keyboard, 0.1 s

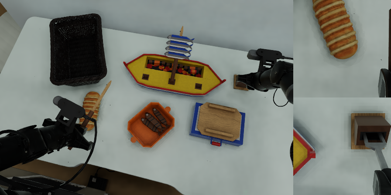R 363 721 331, 6 96 28, 98 -1 -17, 14. L -194 661 159, 21 90 38, 88 -1 -47, 14. Camera 823, 0 93 37, 100 0 0

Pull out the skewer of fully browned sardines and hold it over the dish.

R> r1 w1 z21 L> x14
